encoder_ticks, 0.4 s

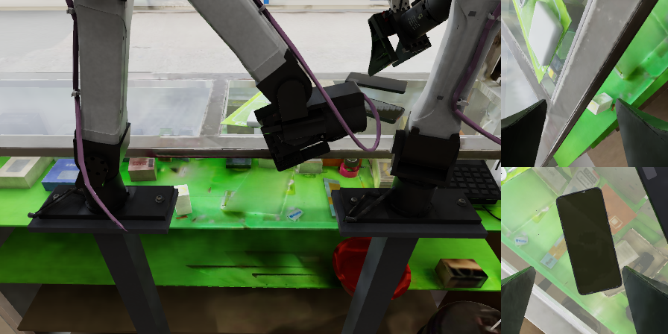R joints -19 86 61 -40 -37 -50, 335 -281 365, 52 46 -72, 64 -77 -2, 87. L joints -86 106 55 -28 -54 -10, 154 -34 282, 81 -6 -58, -56 -38 -74, 69. Camera -415 -5 661, 78 3 -62, 3 -100 -1
1830,3028,2746,1598,1622,1483,87,1073,3251,2673,1735,1438,1930,69

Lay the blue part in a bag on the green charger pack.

1830,3028,2746,1598,1622,1483,87,973,3265,2505,1928,1353,1743,69
